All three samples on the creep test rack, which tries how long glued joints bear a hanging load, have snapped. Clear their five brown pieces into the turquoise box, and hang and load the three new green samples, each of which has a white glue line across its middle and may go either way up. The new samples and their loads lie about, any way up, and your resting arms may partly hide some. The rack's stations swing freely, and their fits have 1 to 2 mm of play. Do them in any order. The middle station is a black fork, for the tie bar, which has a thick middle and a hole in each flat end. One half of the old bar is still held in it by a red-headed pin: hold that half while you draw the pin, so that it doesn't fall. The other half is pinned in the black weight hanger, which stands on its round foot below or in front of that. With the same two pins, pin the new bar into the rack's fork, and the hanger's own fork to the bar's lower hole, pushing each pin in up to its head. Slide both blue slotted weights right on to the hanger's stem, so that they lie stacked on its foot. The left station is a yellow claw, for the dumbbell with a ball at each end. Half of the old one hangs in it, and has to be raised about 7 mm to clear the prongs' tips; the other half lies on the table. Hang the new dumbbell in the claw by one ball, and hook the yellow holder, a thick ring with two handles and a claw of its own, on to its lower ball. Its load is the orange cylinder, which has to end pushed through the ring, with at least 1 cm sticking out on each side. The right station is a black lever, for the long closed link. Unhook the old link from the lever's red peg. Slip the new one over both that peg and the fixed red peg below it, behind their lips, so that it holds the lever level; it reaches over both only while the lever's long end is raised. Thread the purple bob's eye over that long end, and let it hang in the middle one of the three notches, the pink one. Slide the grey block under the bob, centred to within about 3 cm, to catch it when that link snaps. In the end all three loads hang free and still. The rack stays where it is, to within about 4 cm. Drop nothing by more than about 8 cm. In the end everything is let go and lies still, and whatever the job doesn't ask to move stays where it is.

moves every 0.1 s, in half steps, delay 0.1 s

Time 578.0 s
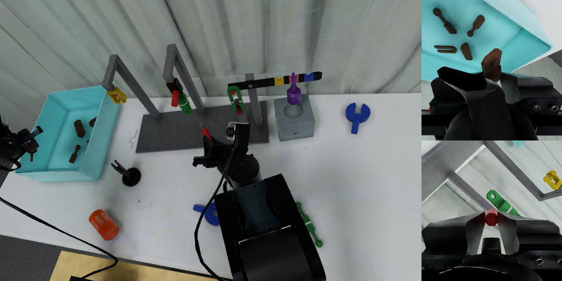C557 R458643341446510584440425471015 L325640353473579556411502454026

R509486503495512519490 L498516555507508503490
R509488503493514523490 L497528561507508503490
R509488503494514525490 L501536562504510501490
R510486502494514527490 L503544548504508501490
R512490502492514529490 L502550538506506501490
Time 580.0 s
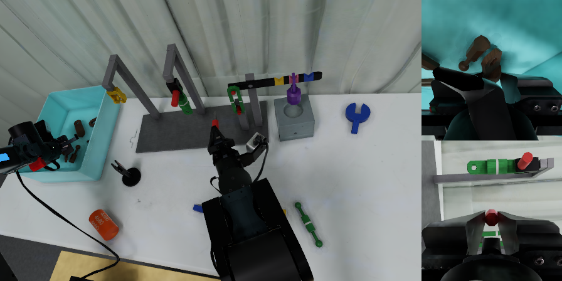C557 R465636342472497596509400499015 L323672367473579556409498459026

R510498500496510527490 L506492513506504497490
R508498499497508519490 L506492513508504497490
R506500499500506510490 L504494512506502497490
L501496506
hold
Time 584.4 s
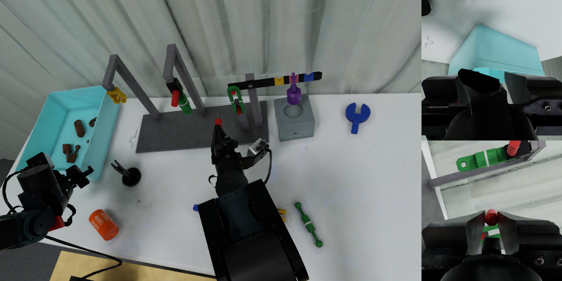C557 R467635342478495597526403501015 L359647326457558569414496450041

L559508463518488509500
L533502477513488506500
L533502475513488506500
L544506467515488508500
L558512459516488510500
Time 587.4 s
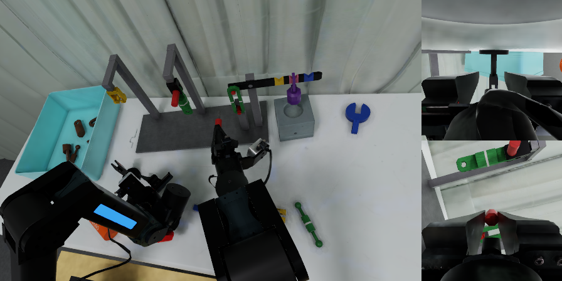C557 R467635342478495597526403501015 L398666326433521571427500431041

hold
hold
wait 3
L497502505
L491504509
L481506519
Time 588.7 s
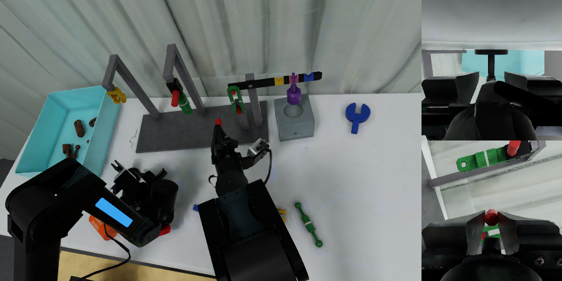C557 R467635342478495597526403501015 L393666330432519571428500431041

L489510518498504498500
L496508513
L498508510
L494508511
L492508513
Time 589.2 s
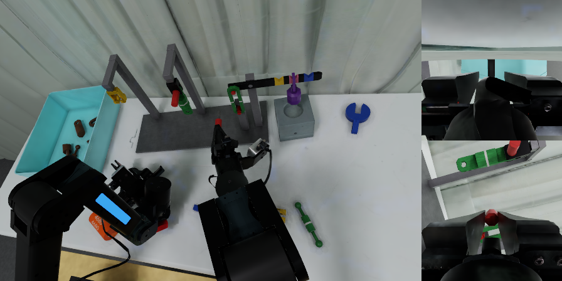C557 R467635342478495597526403501015 L391667332433520571427500431041

L494508513
L498506510
L499506506
L501506504
L501506504500504498460
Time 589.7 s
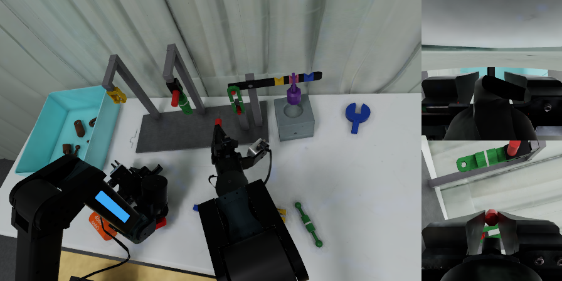C557 R467635342478495597526403501015 L389667334433520571427500431041

L501506504500504498460
L501506504500504498473
L500504502498502500489
L500504502498502500489
L500504502498502500489
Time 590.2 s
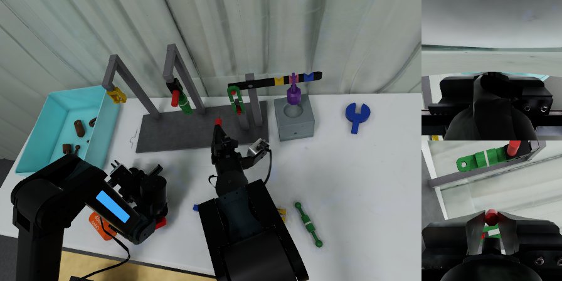C557 R467635342478495597526403501015 L389668334433520572427500432012

L502504502
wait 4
L500496500
L500488500
L504474501500504500490
L507460503502506500490
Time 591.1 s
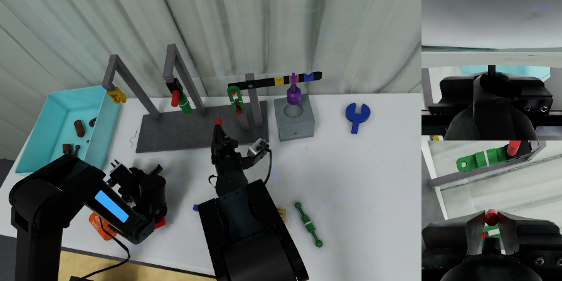C557 R467635342478495597526403501015 L389667334435521573426499433012

L514456510506514499490
L523458517508520499490
L532468523508530499490
L537472529510536498490
L537476531510538498490
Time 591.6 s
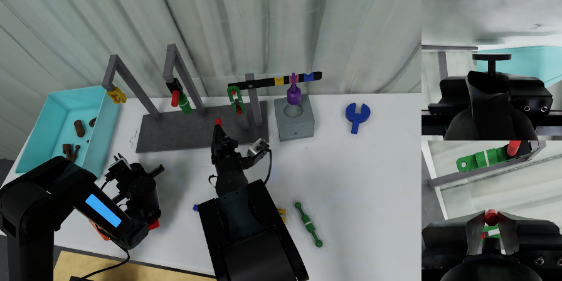C557 R467635342478495597526403501015 L394663337449523583415498448012

L537478529508540499490
L536478527508540499490
L539478529508540499490
L539478529508540499490
L540478526508540497490
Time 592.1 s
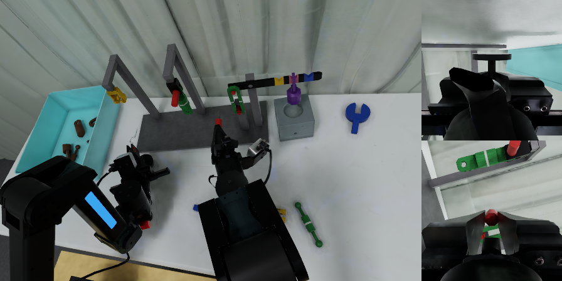C557 R467635342478495597526403501015 L403663343480523595402499479012

L538478527508540497490
L540478526508540497490
L538476527508540499490
L540476526508540499490
L540478526508542499490
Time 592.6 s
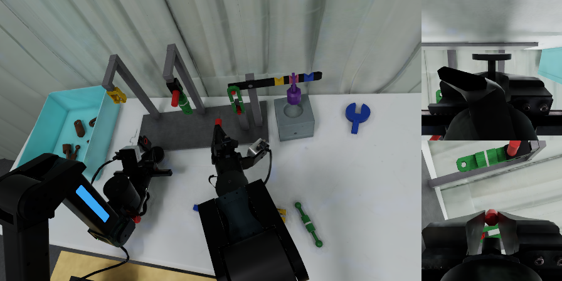C557 R467635342478495597526403501015 L412662348512524596401500512012

L540478526508542499490
L540478526508542499490
L540480524506542499490
L540480524506542499490
L540482524506542499490
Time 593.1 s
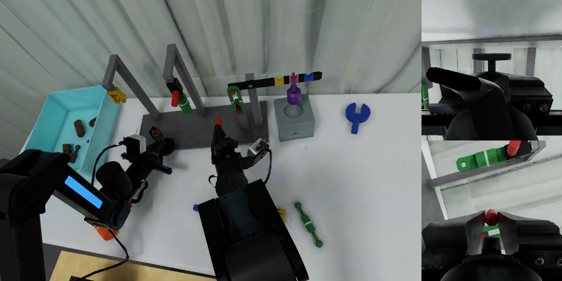C557 R467635342478495597526403501015 L421661354544523587411501545012

L540480524506542499490
L539484520506542499490
L539486520506542499490
L539486520506542499490
L524488514504526499490
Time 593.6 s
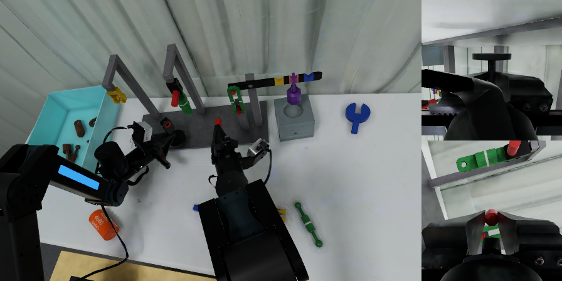C557 R467635342478495597526403501015 L430660359571522567431503572012

L520494511504522501490
L520498513506522501490
L518494513506518499490
L511498508506512499490
L507502509506508499490
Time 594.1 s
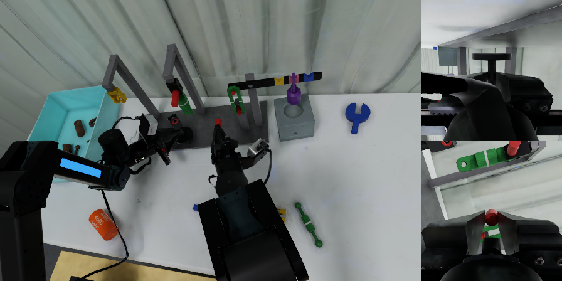C557 R467635342478495597526403501015 L434662361582522552446503584012

L505504509506506499490
L505500509506504499490
L503498508506502499490
L501500508506500501490
L501498508506500501490
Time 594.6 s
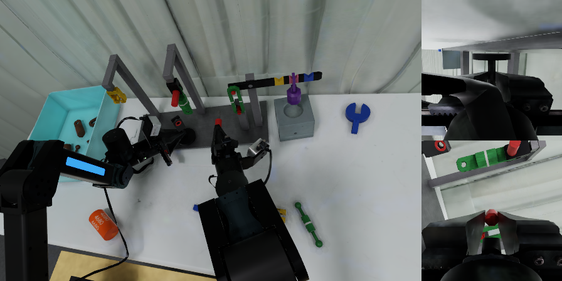C557 R467635342478495597526403501015 L435665361584522549449504586012

L501492508506498499490
L501492506
L499492506
L499492506
L501492506
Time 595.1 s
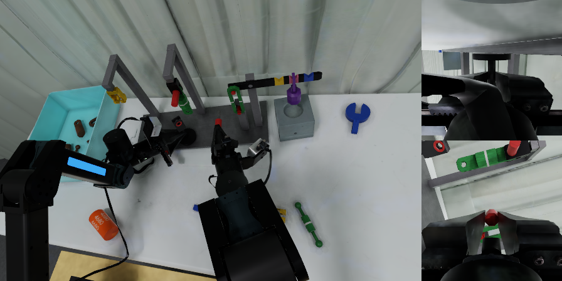C557 R467635342478495597526403501015 L435665361584522549449502586012

L499492506
L501492506
L501494504
L502496502
L502496502
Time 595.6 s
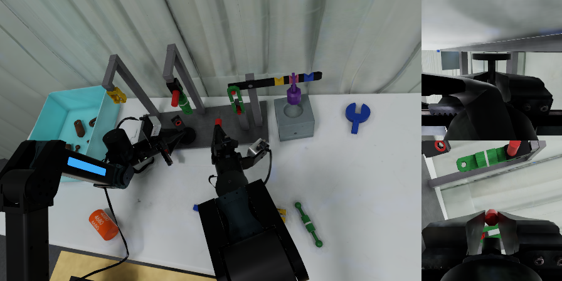C557 R467635342478495597526403501015 L435665362584521550448502586012

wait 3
L500500500
L500502500
L500506500
L500508500502502500490
L500510498
L500508498
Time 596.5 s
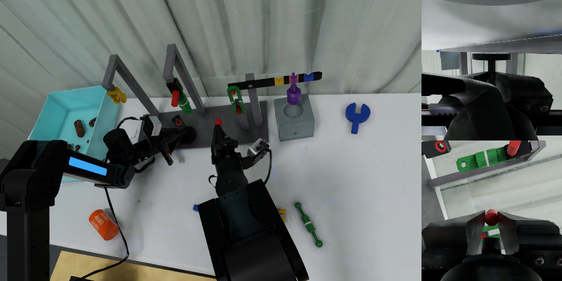C557 R467635342478495597526403501015 L435665362584520551448501586012

L500504498
L499504496
L499504496
L499504496
L499504496
L498504498
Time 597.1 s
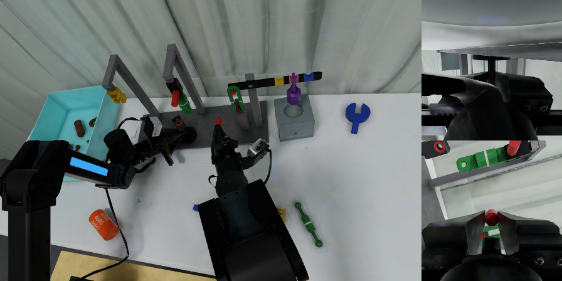C557 R467636342478495597526403501015 L435666362584520550449500586012

hold
hold
hold
hold
L498502500498500500527
L498502500498500500527
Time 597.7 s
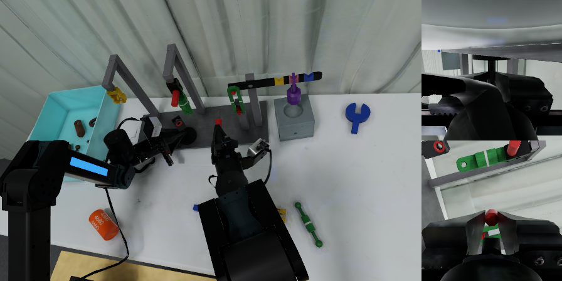C557 R467636342478495597526403501015 L435666362585520550449501586014

L500502500500500500521
hold
hold
hold
hold
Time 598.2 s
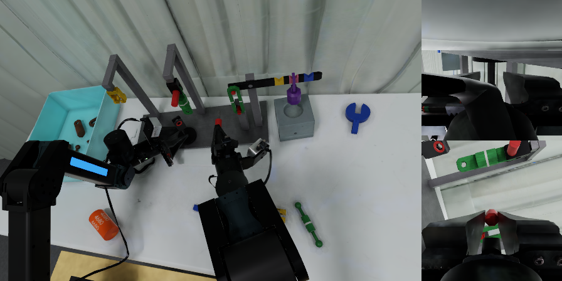C557 R467636342478495597526403501015 L435666362584520550449501586037

L502498498500496500500
L500498498500492500500
L497498496502480498500
L493492497506472497500
L491490497505466495500
L488488498505460495500
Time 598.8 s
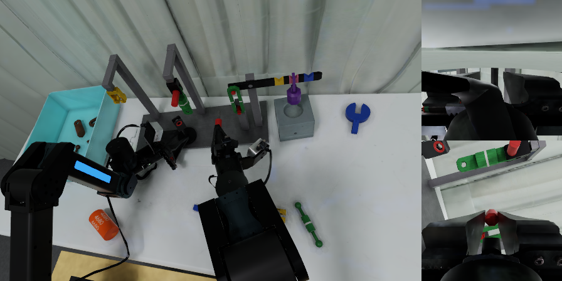C557 R467636342478495597526403501015 L435667360578519559439501580037

L488488498505460495500
L488488498507464495500
L490488502505474495500
L490492502504480497500
L492498499500488498500
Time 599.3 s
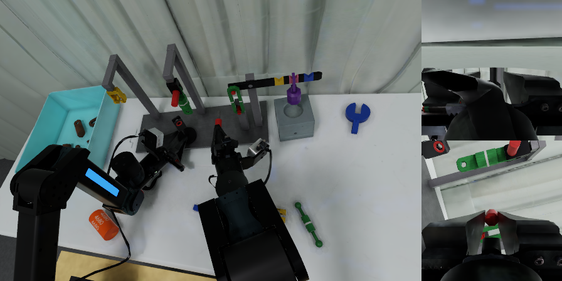C557 R467636342478495597526403501015 L433666359562515577422500563037

L494500499
L496500501
hold
L496500501
hold
hold
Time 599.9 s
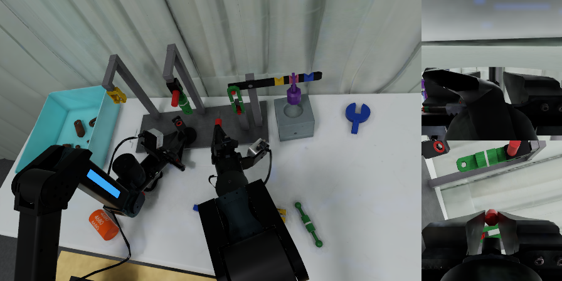C557 R467636342478495597526403501015 L433666359560515579420500560037

hold
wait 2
L501500504
L503500508
L508502511
L510506513500502500500
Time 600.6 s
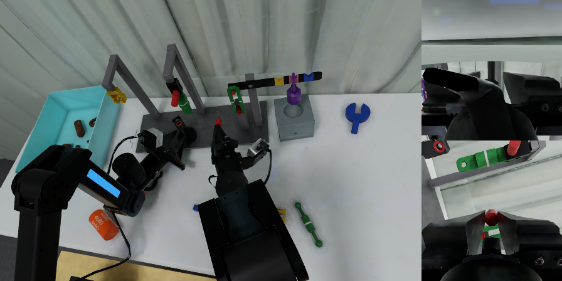C557 R467636342478495597526403501015 L433665360559514580420500560037

L510508511
L510506511
L512506510
L509506507
L507508503
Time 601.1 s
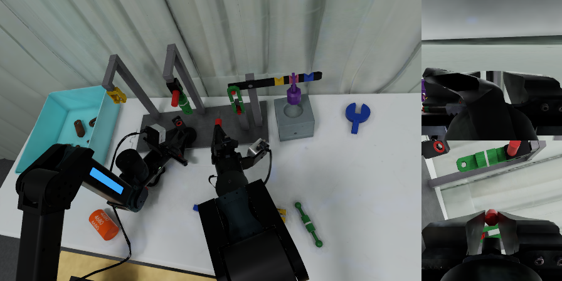C557 R467636342478495597526403501015 L435665363559513579420500560037

L505506503
L505504503
L504504501
L502504500498500502462
L502504500498500502462
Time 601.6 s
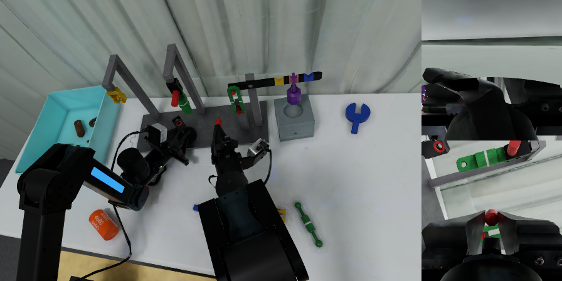C557 R467636342478495597526403501015 L435666363560513579420500560030

L502504500498500500476
L502502500500500500488
L502502500500500500488
L500502500500500500488
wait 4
L502500500500502500490
L502498500500504500490
L510496500500516500490
L516494502500526500490
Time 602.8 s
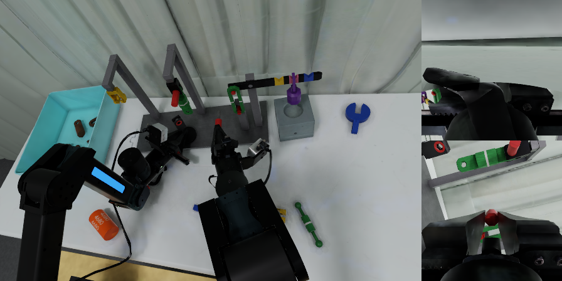C557 R467636342478495597526403501015 L436666363560514578421500561013

L524494500500538500490
L528496500502544502490
L530496497502546502490
L526498496502542502490
L519498495502532500490
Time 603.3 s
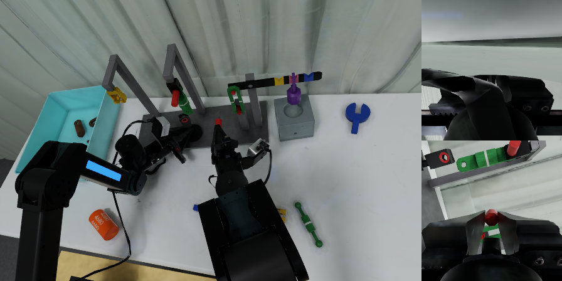C557 R467636342478495597526403501015 L441666364580514558441501581013

L516496496502528500490
L516496496502528500490
L516496496502528502490
L510498497502520502490
L508498497502516500490
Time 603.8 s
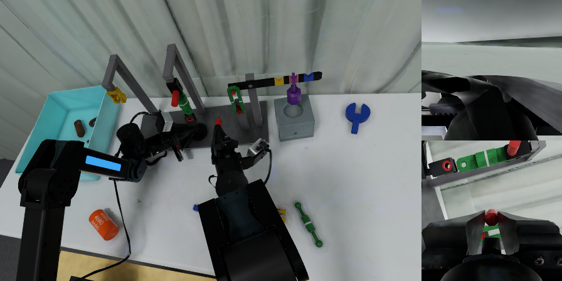C557 R467636342478495597526403501015 L446666364591514539460502592013

L508496499502516500490
L504496497502512500490
L502498498502506500490
L500496498
L498496498
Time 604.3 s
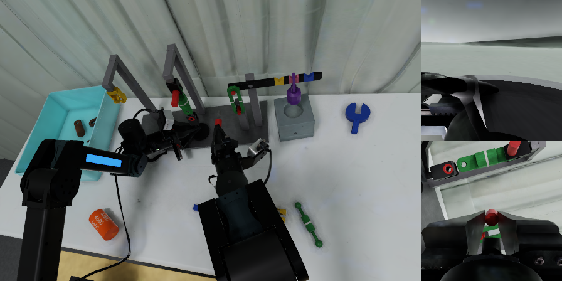C557 R467636342478495597526403501015 L447666364593514534466502594013

L498496498
L498496498
hold
hold
hold
hold
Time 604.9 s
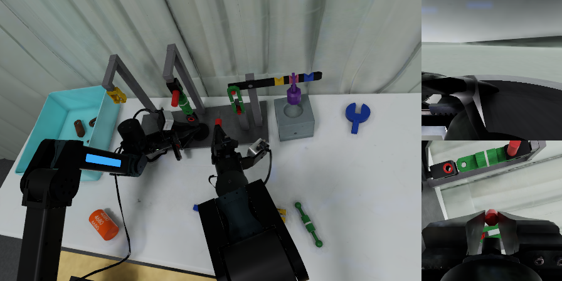C557 R467636342478495597526403501015 L446666364593514533466501594013

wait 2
L500498502500502500490
L500496502
L500494502
L500492502
L502490502
L502484502
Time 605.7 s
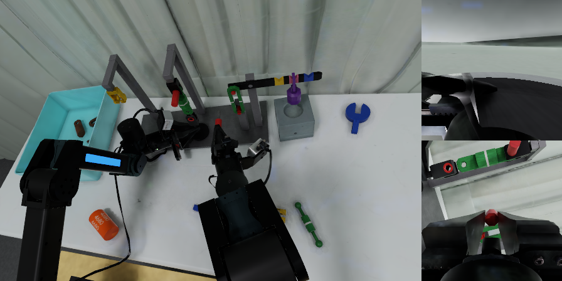C557 R467636342478495597526403501015 L446666364594514532467501594013

L502482502
L502480502
L502480500
L502482502
L502480502
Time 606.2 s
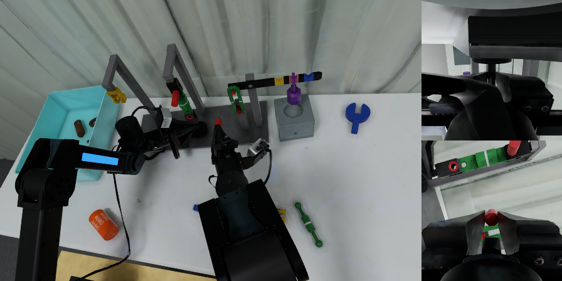C557 R467636342478495597526403501015 L446663364594514532467501594013

L502480500
L502480502
L502484502
L502486500
L502488500
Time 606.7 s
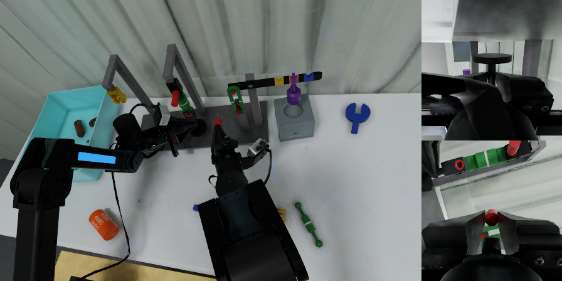C557 R467636342478495597526403501015 L446660364594514532467501594013

L502490502
L502494502
L502494502
L502494502
L502494502
L502494502
L502494502
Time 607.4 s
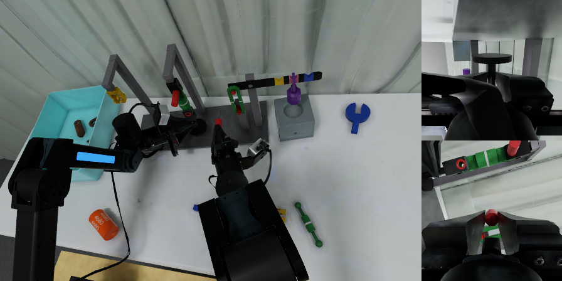C557 R467636342478495597526403501015 L446659364594514532467501594013

L500496500
hold
hold
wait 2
R488504502
R478508503 L502500500
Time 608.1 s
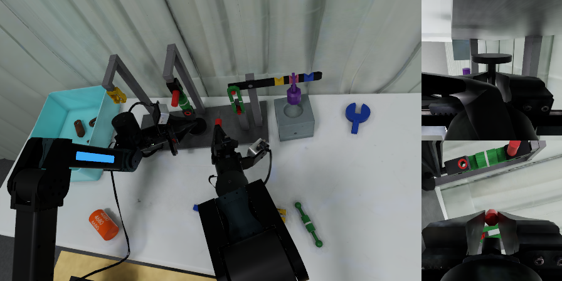C557 R467636342478495597526403500015 L446658364594514532467501594013

R455516507
R439522511
R456520507
R463518508
R465516511
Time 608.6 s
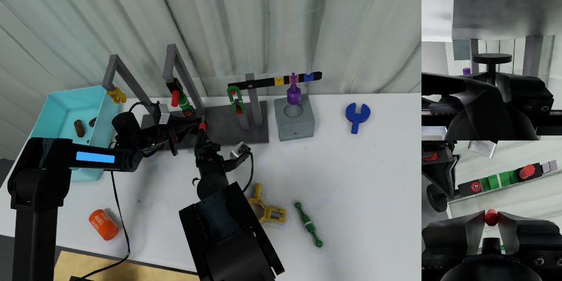C557 R455639343477494597526403501015 L447658364594514532467501595013

R465518511
R462518506
R479512505
R485510506
R485510508
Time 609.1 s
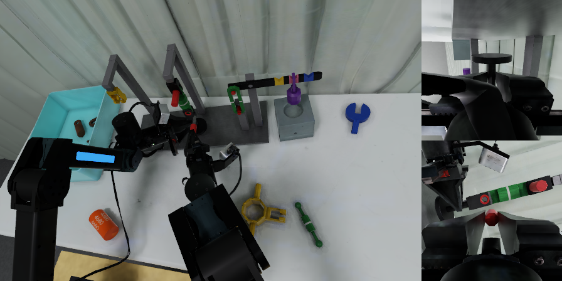C557 R449641345478494597526403500015 L447658364594514532467501595013

R483510507
R485510506
R487510506
R489510506
R493508507
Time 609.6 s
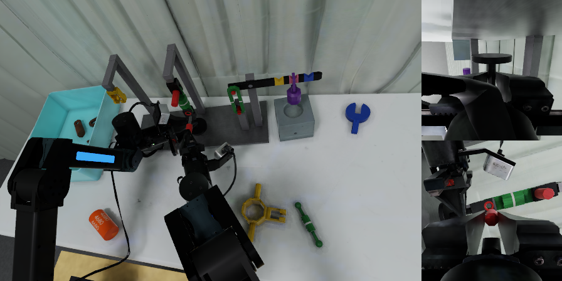C557 R445643347478494597526403500015 L447658364594514532467501595013

R495506509
R499506506
R500506502
R500504502
R500504502
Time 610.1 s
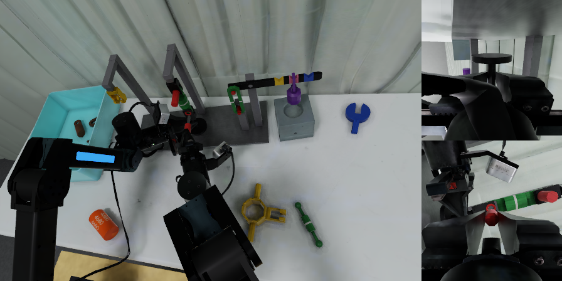C557 R444643348478494597526403500015 L447658364594514532467501594013

R500504502
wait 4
R500500498
R499500496
R497500492500496500490
R495498491
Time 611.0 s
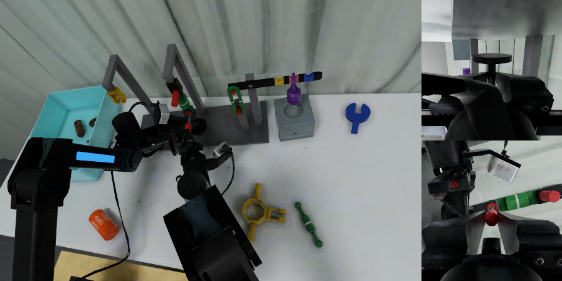C557 R444644348478495598525403501015 L447658364594514532467501594013

R493494495502494500490
R492490501504496501490
R494490503
R499492504
R498496502
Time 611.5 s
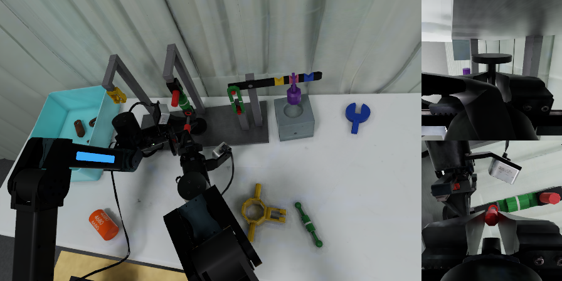C557 R443644348477495597525403501015 L447658364594514532467501594013

hold
hold
hold
hold
hold
hold
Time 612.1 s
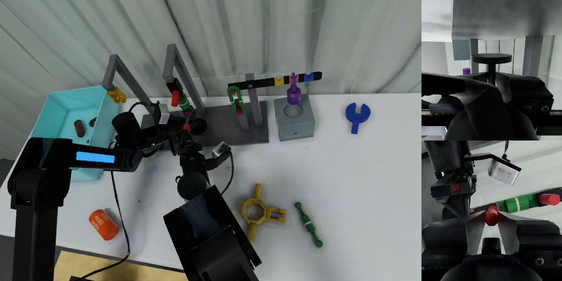C557 R443644348476494597525403501015 L447658364594514532467501594013

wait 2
R500498502
R501498504
R501500506
R501502506
R501504508
R502506512
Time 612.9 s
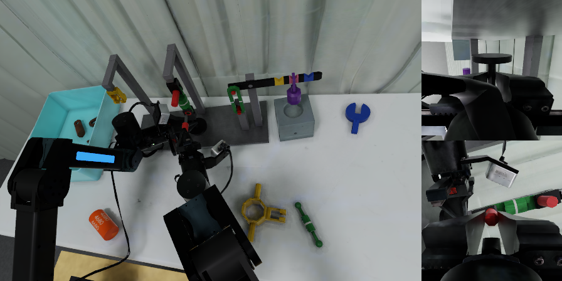C557 R443643349476493597526403500015 L447658364594514532467501594013

R502506514
R502508514
R500506516
R500504516
R500504516
